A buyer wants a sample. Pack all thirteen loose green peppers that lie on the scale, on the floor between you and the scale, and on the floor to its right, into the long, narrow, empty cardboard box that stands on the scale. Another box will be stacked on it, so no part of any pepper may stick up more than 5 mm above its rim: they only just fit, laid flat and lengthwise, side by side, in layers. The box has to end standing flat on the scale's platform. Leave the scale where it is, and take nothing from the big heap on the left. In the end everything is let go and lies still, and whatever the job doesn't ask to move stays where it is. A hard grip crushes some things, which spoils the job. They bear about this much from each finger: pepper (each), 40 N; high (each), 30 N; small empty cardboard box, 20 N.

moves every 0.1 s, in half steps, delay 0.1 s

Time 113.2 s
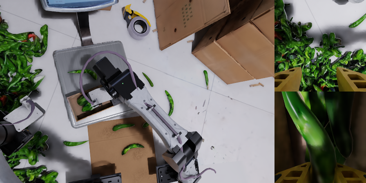C574 R520676269498600501457498590022 L447649235500600499574499433044

R519538497495506491508
R519534497495506491500
R519534497495506491500
R519534497495506491500
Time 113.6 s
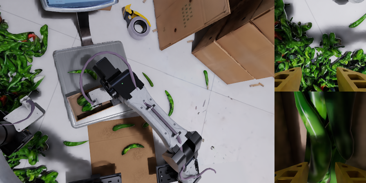C574 R520676269498600501457498590031 L447649235500600499574499433044

R519534497495506491500
R516530498497506491500
R510500503497504493500
R503474507499502496500
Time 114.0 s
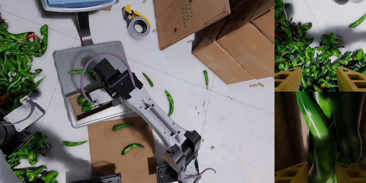C574 R521678268501600500458501591031 L447649235500600499574499433044

R496446512504502501500
R489424517511502508500
R492416515512502512500
R492406513514500514500
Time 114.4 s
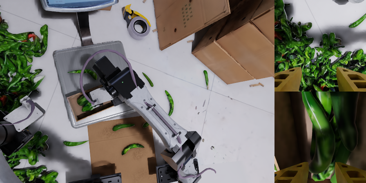C574 R522673268503600499459502591031 L447649235500600499574499433044

R492418511514500512500
R490428513514500512500
R493440509512500512500
R495446509511500510500
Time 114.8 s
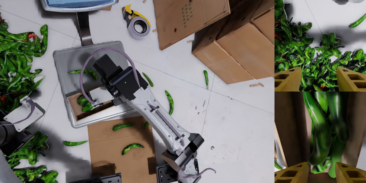C574 R521669269501600500459500591031 L447649235500600499574499433044

R497448508511500510500
R495450507511500510500
R495454507509500507500
R497470506505500505500
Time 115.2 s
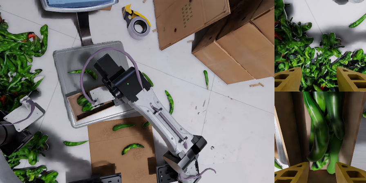C574 R521665269499600503459497591031 L447649235500600499574499433044

R499490504
R500504500
R500506498
R500506498
R502506498
R502506498
R502506498
R500506498
R500506498
R502506498
R502504500
R531506497498514500500
R558506492496530501500
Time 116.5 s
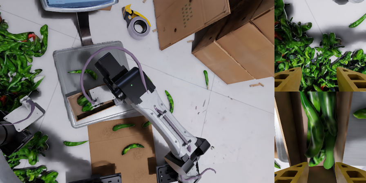C574 R521662269497600505460494591031 L447649235500600499574499433044

R582500492496544501504
R588488495499552504500
R584486494499554506505
R582492490497554504500
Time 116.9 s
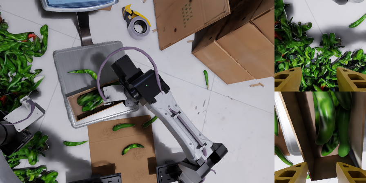C574 R534663268499600503479496598034 L447649235500600499574499433044

R582500490497554504505
R582504490495554503500
R580508490497554504505
R578512491497554506500
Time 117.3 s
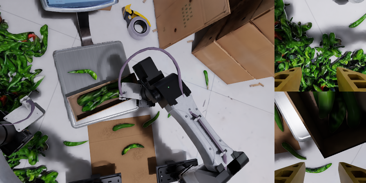C574 R548663266499600503506497600040 L447649235500600499574499433044

R576518489497552506500
R576524489495552503500
R575530487495552503505
R571534488497552506505
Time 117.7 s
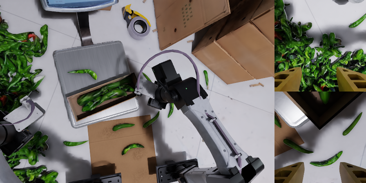C574 R562666265500600502533498594043 L447649235500600499574499433044

R571538488497554506506
R569538488497554506500
R567542488495552503500
R563546487495552503500
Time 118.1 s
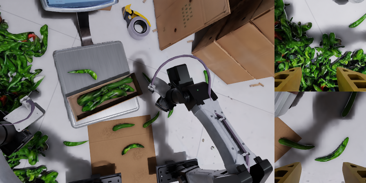C574 R575672264500600502558498582049 L447649235500600499574499433044

R563550487497552504500
R563550487497552504500
R563550487497552504500
R563550487497552504500
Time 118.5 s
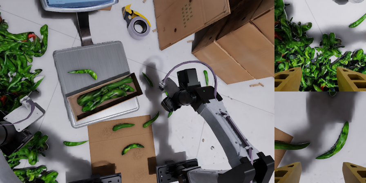C574 R586680263501600501577499563049 L447649235500600499574499433044

R540536488495538503500
R534536487495534503500
R532538491495532503500
R537544485493532503500
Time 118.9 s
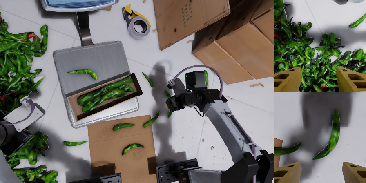C574 R594684263501600502589499546049 L447649235500600499574499433044

R524538485493524503500
R518540485491520503500
R516542486491518503500
R518542485491518503500
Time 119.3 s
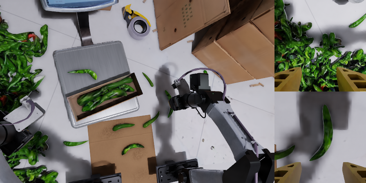C574 R599687262501600503594498535049 L447649235500600499574499433044

R517540482491516503500
R515538484491514503500
R512538486491514503500
R512538486491514503500
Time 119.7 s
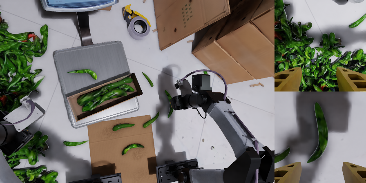C574 R602689262501600503596499528049 L447649235500600499574499433044

R513536484491514503500
R508532485491510503500
R504530484491506503500
R500528486491504503500
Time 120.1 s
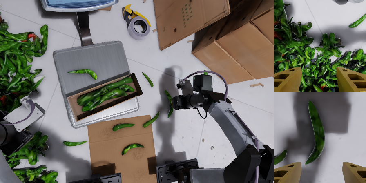C574 R604691262501600502597499523049 L447649235500600499574499433044

R500528486491502503500
R500528486491502503500
R500526486491502503500
R498520488493502503500
R497510493
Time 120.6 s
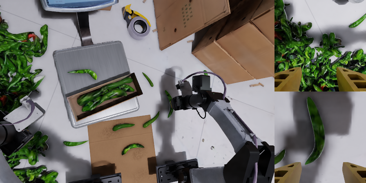C574 R604693260501600499598500522049 L447649235500600499574499433044

R498504500
hold
hold
hold
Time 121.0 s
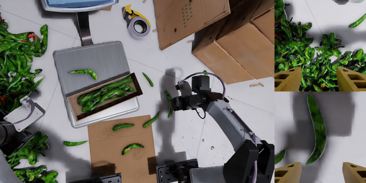C574 R604694260499600499598501521049 L447649235500600499574499433044

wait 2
R498524502
R497550504
R497572495
R498578488
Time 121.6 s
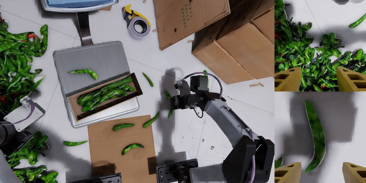C574 R604699262499600501598500521049 L447649235500600499574499433044

R498562490
R497546491
R499528496498500500495
R498518498498500500495
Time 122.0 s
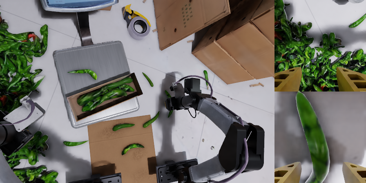C574 R604710260499600499598501521048 L447649235500600499574499433044

R498510498498500500492
R498504500500500500492
R498500500500500498492
R498500500500500500492
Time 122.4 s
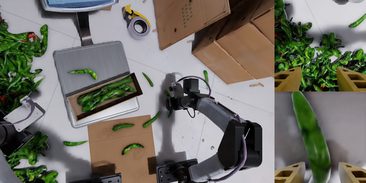C574 R604711260499600499598501521038 L447649235500600499574499433044

R498500500500500500492
R498500500500498500492
R498500500500498500492
R498500500500498500492
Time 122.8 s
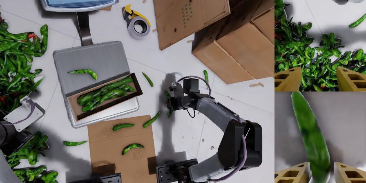C574 R604711260499600499598501520026 L447649235500600499574499433044

R498500500500498500492
R500500500500500500492
R500500500500500500492
R500500500500500500493
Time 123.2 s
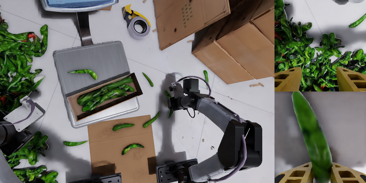C574 R604711260499600499598501520016 L447649235500600499574499433044

R500500500500500500494
R500500500500500500495
R500500500500500500495
R500500500500500500506
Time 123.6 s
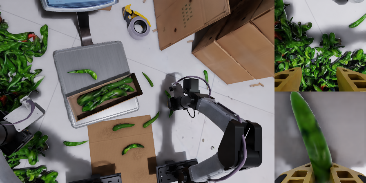C574 R604711260499600499598501520013 L447649235500600499574499433044

R500460500
R500420498
R484400512506484499500
R469392544520470501500
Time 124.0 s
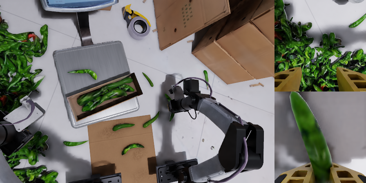C574 R603708255499600492598503520013 L447649235500600499574499433044

R456398554522456501500
R446402549520450501500
R447402547520446503500
R447400547520446503500
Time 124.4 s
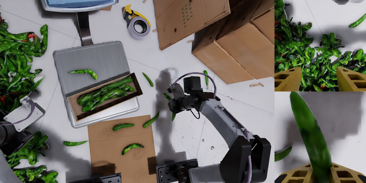C574 R597696258499600494592503538013 L447649235500600499574499433044

R447398547522446503500
R443398544522446503500
R441398542522446503500
R441398542522444503500
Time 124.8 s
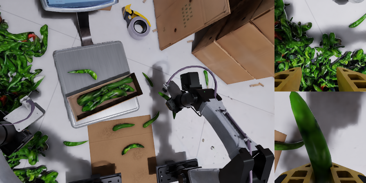C574 R590686260499600496580503560013 L447649235500600499574499433044

R440398539522444503500
R438398537520444503500
R434398537520446503500
R432400536521446505500
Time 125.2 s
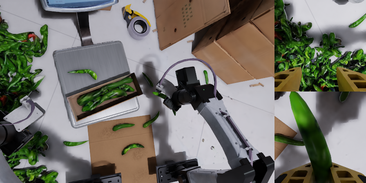C574 R581675263499600499561502579013 L447649235500600499574499433044

R432414534521448505500
R437428529518454503500
R442440524516460502500
R461454520512472502500
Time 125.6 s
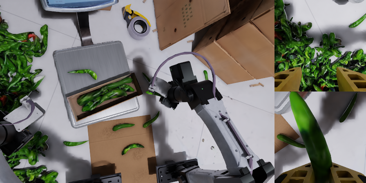C574 R572666267497600504540497591013 L447649235500600499574499433044

R467470517508478501500
R469478516508480501500
R465482515508480501500
R467480515506480501500
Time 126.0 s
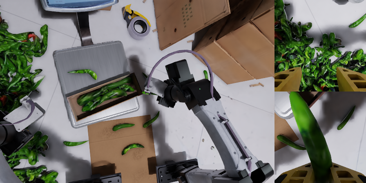C574 R567664267497600506531496595013 L447649235500600499574499433044

R469478518508482501500
R471478516508484501500
R470480514508484501500
R471480516508484499500
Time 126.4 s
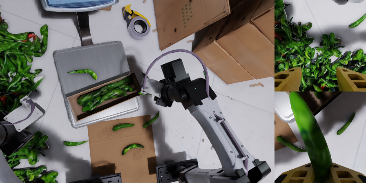C574 R564664268496600506524495597013 L447649235500600499574499433044

R478480515506488501500
R484480514506492501500
R490478513506494501500
R490478513506494501500
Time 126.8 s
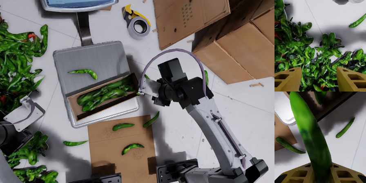C574 R562664269496600506521495598013 L447649235500600499574499433044

R490478513506494501500
R488480512506496501500
R491484509506496501500
R495492503
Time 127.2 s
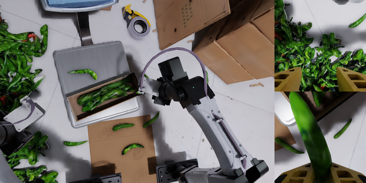C574 R561662270495600508519493598013 L447649235500600499574499433044

R500496502
R500496502
R500496502
hold
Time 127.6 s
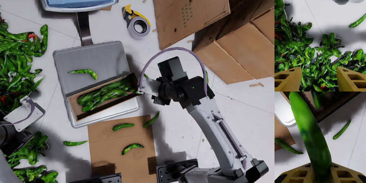C574 R561662270495600508518493598013 L447649235500600499574499433044

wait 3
R471496506504492501500
R442492512508482503500
R419494516512476504500
R414500518512474504500
R416504520510474503500
